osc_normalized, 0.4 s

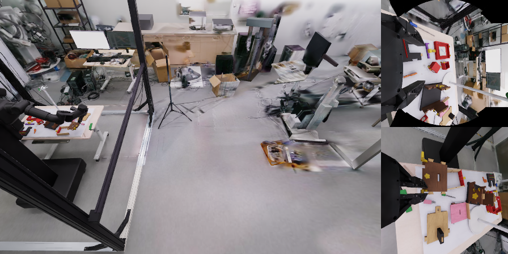R 316 -397 103, -2 53 -85, 99 -10 -8, 18. L 262 232 167, 80 -11 -59, -14 -99 0, 108. Camera -1253 -1711 1713, 67 -1 -74, -2 -100 0

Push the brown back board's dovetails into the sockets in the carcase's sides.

[0.044, 0.214, 0.180, 0.065, 0.171, -0.270, 1.00, 0.000, 0.000, 0.000, 0.000, 0.001, -0.001, -1.00]
